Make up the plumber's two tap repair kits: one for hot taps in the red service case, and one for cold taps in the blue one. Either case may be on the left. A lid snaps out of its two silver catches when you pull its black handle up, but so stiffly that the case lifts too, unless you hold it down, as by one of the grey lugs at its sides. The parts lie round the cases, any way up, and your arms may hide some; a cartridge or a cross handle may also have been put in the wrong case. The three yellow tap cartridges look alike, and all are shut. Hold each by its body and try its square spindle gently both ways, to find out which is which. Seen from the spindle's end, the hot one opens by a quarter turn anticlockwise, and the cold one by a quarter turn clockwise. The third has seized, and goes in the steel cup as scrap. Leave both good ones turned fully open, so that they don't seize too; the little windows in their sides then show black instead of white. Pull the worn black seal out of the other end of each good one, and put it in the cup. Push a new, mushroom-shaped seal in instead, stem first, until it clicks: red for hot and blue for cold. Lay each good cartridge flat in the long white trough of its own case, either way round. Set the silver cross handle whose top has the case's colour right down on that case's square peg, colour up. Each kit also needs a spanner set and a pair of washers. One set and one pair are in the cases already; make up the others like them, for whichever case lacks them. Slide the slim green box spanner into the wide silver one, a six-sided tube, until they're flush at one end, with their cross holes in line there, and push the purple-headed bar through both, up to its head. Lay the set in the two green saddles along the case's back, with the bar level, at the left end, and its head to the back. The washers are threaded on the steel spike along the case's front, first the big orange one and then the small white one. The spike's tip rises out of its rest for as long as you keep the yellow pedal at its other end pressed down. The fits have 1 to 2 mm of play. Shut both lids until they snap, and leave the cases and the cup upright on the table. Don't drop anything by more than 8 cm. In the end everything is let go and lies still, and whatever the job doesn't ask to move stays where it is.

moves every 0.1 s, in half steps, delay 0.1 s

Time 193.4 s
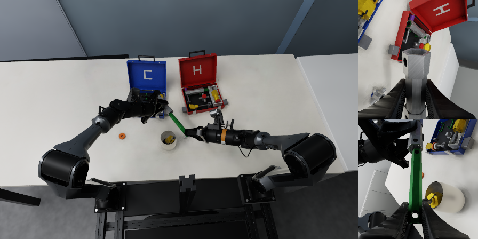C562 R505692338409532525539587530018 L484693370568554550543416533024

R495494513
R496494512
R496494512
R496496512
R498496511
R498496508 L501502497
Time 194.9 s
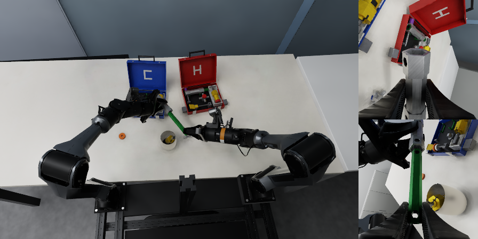C562 R504691339409532525539587530018 L483692371568553551542415532024

R518496488 L502502496
R520496491
R518500490
R511502488
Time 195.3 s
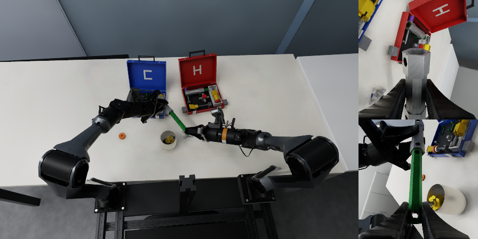C562 R506690339409531527539587530018 L484692370568553550543416532024

R508502487
R505502487
R505502487
R505502487
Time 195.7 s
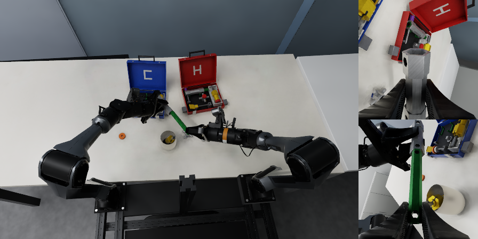C562 R506690339409531527539587530018 L484693370568554549543416532024

R505504487 L498498504
R503504491 L498496504
R501502494 L498498504
L498498504
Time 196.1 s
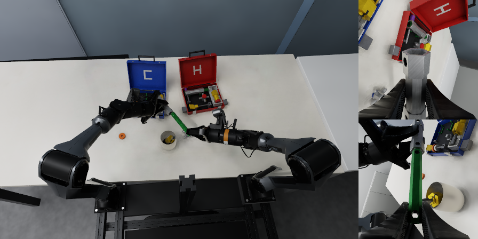C562 R507690338409531526539587530018 L484693370568554549543416532024

L498498504
L499498503
hold
R503502501
R504502502
R503502501
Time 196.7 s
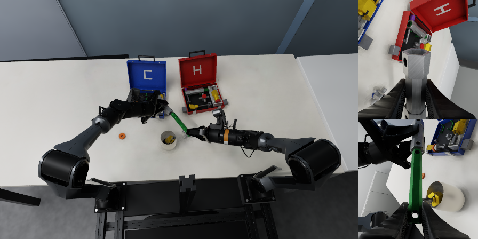C562 R507690338409531526538587530018 L484693370568554549543416532024

hold
R498504501
R496504501
R494504502
R491506504
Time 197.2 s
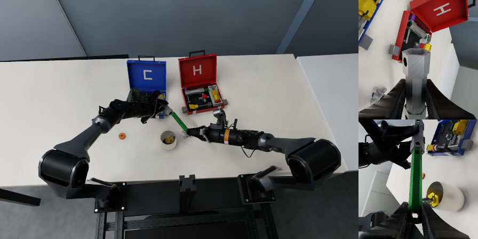C562 R507690338409531526538587530018 L484693370568554549543416532024

R492506506
R490506507
R490504509
R491502511
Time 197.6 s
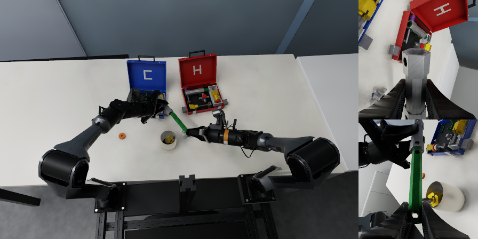C562 R507691338409531526538588530018 L484693370568554549543416533024

R490500514
R490500514
R492500513
R492500510
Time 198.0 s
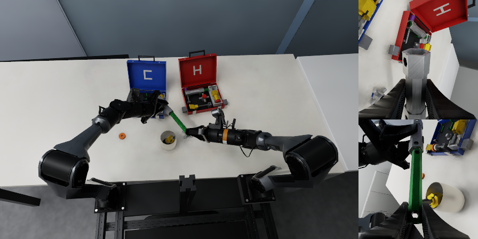C562 R506691338409532526538588529018 L484693370568554549543416532024

R492498510
R492498510
R494500509
R496500508
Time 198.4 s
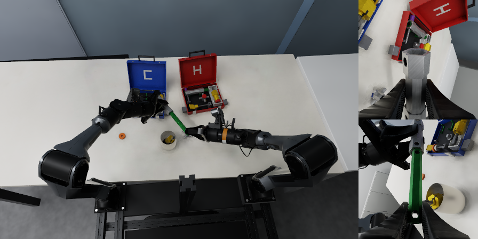C562 R505691339408531525538588530018 L484693370568554550543416532024

R499502506
R501502504
hold
hold
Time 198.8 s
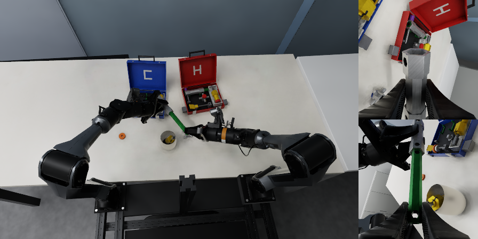C562 R505691339408531525538587530018 L484693370568554550543416532024

hold
R496500505
R492500510
R488500515
R490500517
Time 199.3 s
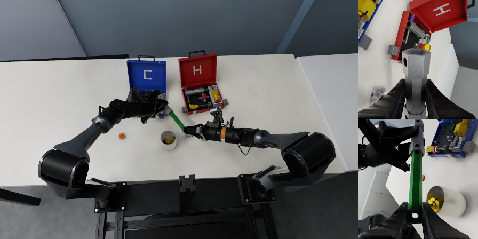C562 R504691341409531526538587530018 L484693370568554550543416532024

R492500510
R498500504
hold
hold
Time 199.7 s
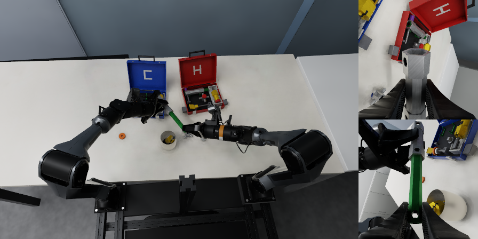C562 R503691342409531526538587530018 L484693370568554550543416532024

hold
R491500508
R485500517
R481500525
R480500528
R480500528
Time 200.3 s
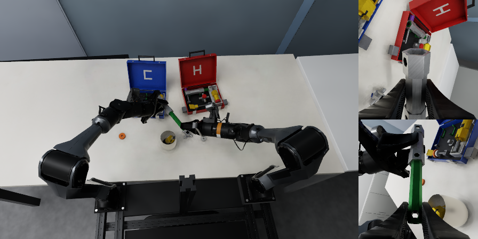C562 R500691346409531526538587531018 L484693370568554550543416532024

R480500528
R482500527
R479498526
R479500526
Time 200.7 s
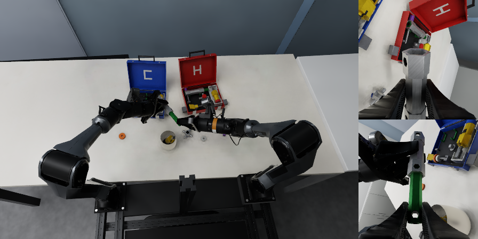C562 R497691350409531526539587531018 L484693370568554550543416532024

R479500526
R481500525
R481500525
R482498524
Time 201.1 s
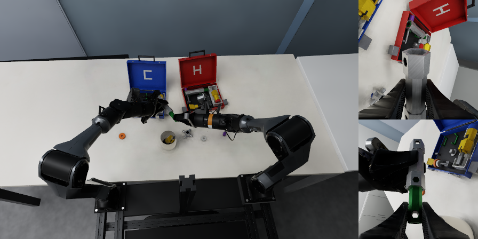C562 R493691355409531526539587530018 L484693370568553550543416532024

R482498524
R487500513
R494500506
hold
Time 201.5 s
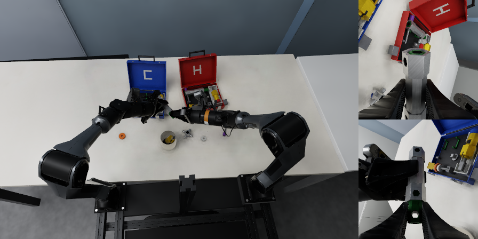C562 R491691358409531526539587530018 L484693370568553550543416532024

hold
hold
R501500497502500499514
R501500497502500499512
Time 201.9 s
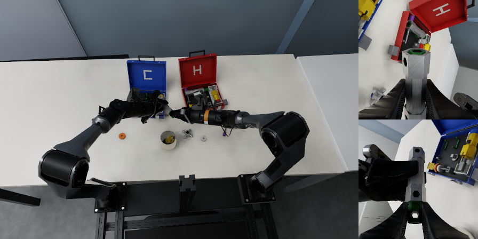C562 R491691358409531526539587530020 L484693370568553550543416532024

R501500497502498499508
hold
hold
hold
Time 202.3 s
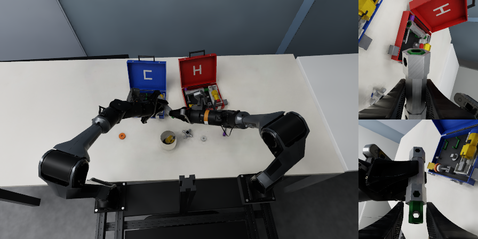C562 R491691358409532526539587530029 L484693370568554550543416533024

R528494484
R555488468
R572490464513502491500
R573494468523502484500
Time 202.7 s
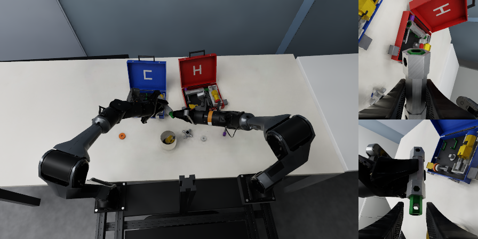C562 R497689355409532527540586532029 L484693370568554550543416533024

R574508477553496460500
R581526484577494439500
R580542487589486421500
R577550489591480413500
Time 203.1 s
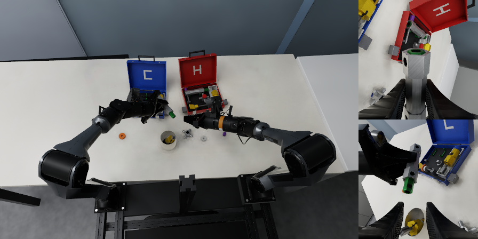C562 R509690352418543538558554561029 L484693370568554550543416533024

R571552491584470407500
R570556489579464403500
R568556490571458402500
R567560489566452398500
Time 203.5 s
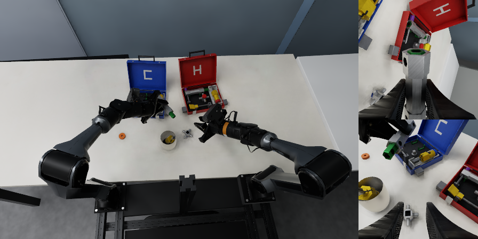C562 R519697350438561549554488584029 L484693370568554550543416533024

R567560491558446396500
R567560491553442392500
R563556494544444398500
R550542495526460424500
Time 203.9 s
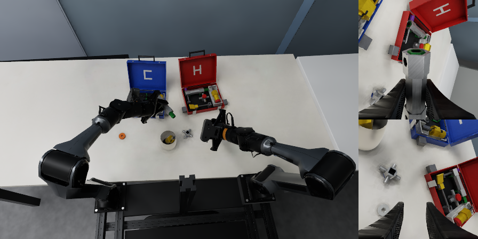C562 R528705350460573555503441581029 L484693370568554550543416533024

R552548491520458422500
R557554491516452410500
R562558492518442394500
R567556496514438389500
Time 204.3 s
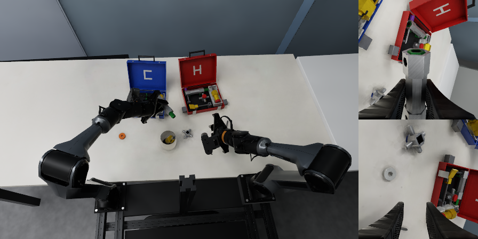C562 R536713348481581555453443568029 L484693370568554550543416533024

R565552497509438388500
R568548497500438389500
R572546495496442390500
R551530497496462426500
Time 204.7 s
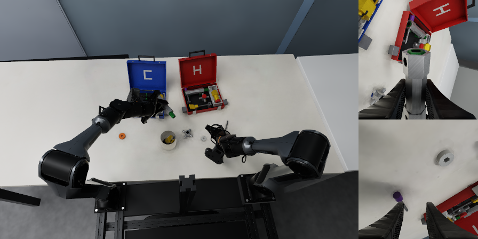C562 R546721347512582555409486540029 L484693370568554550543416533024

R531516499498484461500
R514504503500496486500
R508502502500498493500
R510502501
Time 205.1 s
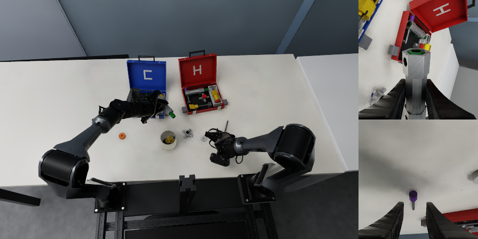C562 R549722347519581556405500533029 L484693370568554550543416533024

R510502501
R508502502
R507502500
R506502498
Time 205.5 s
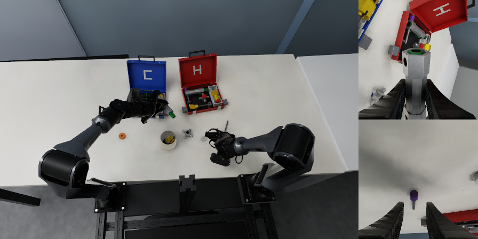C562 R549722347520580556405502532029 L484693370568554550543416533024

R504502499
hold
hold
hold
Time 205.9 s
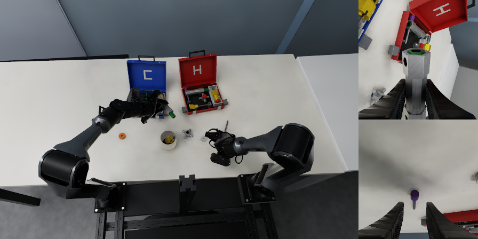C562 R549722347521580556405502532029 L484693370568554550543416533024

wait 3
R507518514
R512536528
R510542532
R502540528
R496524515
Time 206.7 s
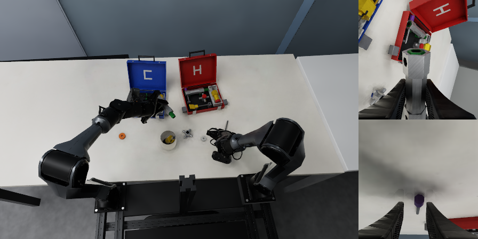C562 R552728352523580556406504533029 L484693370568554550543416533024

R493512504
R494506499
R495504496
R495504496499498503490
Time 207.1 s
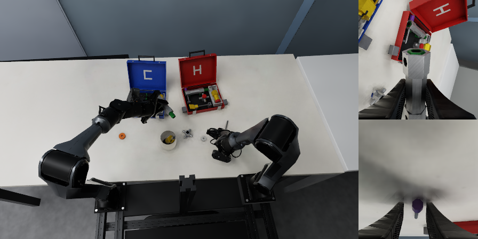C562 R552729353522580556405503532029 L484693370568554550543416533024

R495504496499498503490
R495504496499500503495
R496502498
R496502498
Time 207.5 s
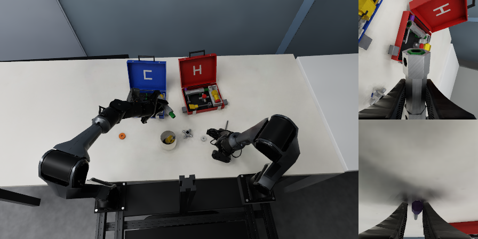C562 R552729353521580556405503532020 L484693370568554550543416533024

hold
R497500499500500500481
R500500500500500500481
R500500500500500500489
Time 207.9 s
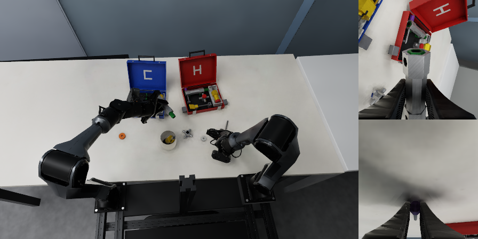C562 R552730353521580556405502532012 L484693370568554550543416533024

R500500500500500500489
R500500500500500500489
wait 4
R500476500501502502490 L523498484502528496490
R498454501502504506490 L546498469504556492490
R488432508510526539490 L567494457509574482490
R478418517519550571490 L575488454511578473490
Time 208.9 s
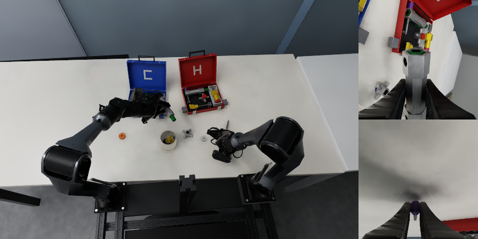C562 R552725352519581556407498535012 L489694366579552533547414521024

R469416528522568594490 L552484470509554477490
R467418530520576602490 L528482484506528484490
R466420528514578606490 L509484496503508491490
R462418530510578609490 L506486501501502494490
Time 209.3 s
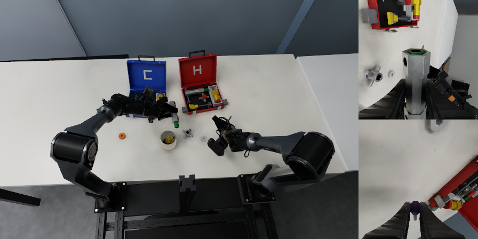C562 R547714355501579561440452564012 L495694362588544516543410508024

R457416533505576612490 L506488501
R455414537502574614490 L506488501
R452412540498572615490 L504490502
R450410541493570615490 L503494501
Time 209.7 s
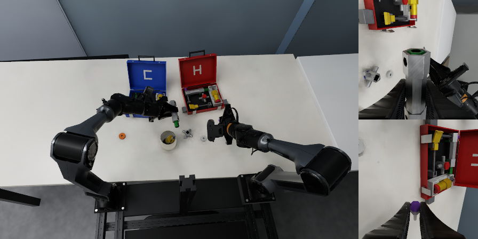C562 R542704360482574565507435576012 L496693362589543515542410507024

R449410539487568617490
R449408539482566620490
R447410540478562621490
R446408541475558620490
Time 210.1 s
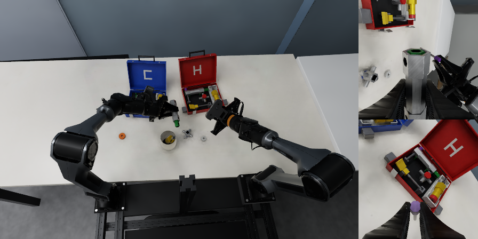C562 R534694365465565568568468566012 L496693362589542515541409508024

R443410541469552619490
R442414539462548619490
R438422537454540618490
R434426535451534617490
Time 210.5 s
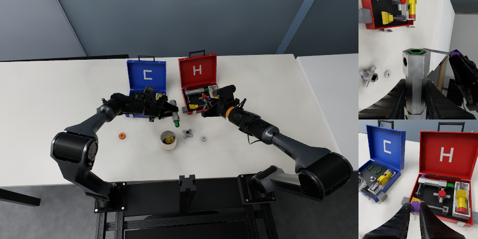C562 R525682371448551569586533540012 L496693362589542515541409508024

R429440526451526603490
R426452523452520593490
R438470515469512562490
R448484506487506535490
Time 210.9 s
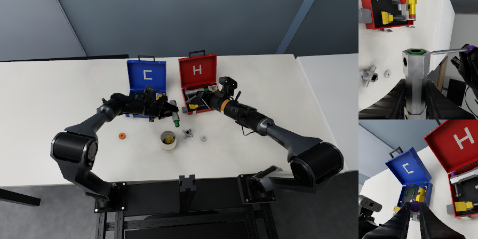C562 R515678374436541565561578512012 L496693362589542515541409508024

R468486502501502516490
R483480507506500508490
R492480506506498506490
R493480504507498503490
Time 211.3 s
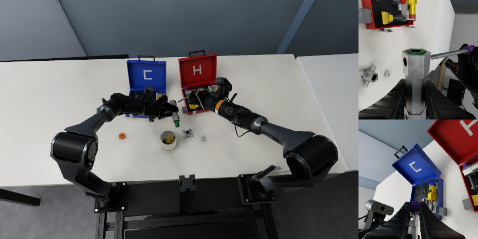C562 R511679374435539565557582509012 L496693362589542515541409508024

R493480504507498503490
R495480503507498503490
R495482503507498503490
R495484503
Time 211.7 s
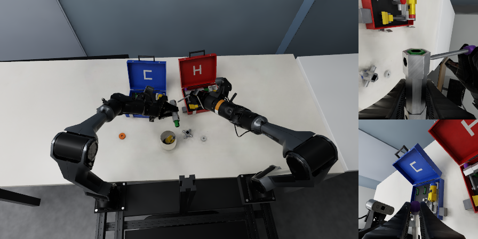C562 R511678374434538565557582510012 L496693362589542515541409508024

R498488504
R499492503
R501496502
hold
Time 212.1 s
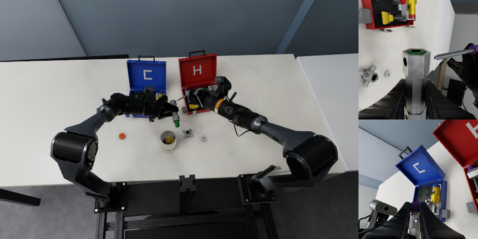C562 R510677375433536565556582512012 L496693362589542515541409508024

hold
R497502499499500496490
R493506497500500493490
R496508498500500493490
R499510498500500493490
R499512498
R496516498
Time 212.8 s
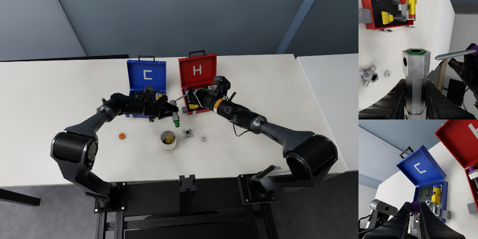C562 R510676375434536566557581514012 L496693362589542515541409508024

R493518497
R493520497495502496490
R492522496495500496490
R493522497495500496490
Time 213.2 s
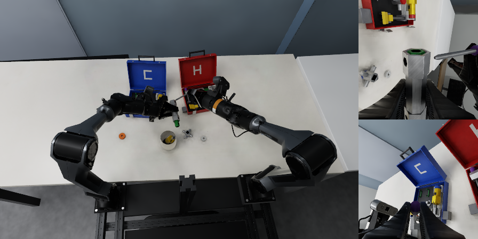C562 R508677374434536566557581514012 L496693362589542515541409508024

R493520497497500495490
R496516498
R499514498
R499514498
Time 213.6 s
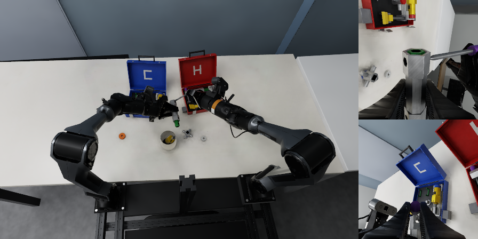C562 R508678374434536566558581514012 L496693362589542515541409508024

R501514497
R501514497
R501514497
R501512497
R501510497
R499508498
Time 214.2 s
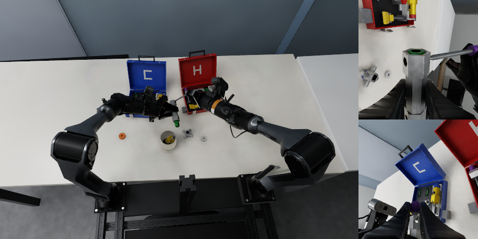C562 R508678374434537566558580513013 L496693362589542515541409508024

R499508498
hold
hold
R501496502
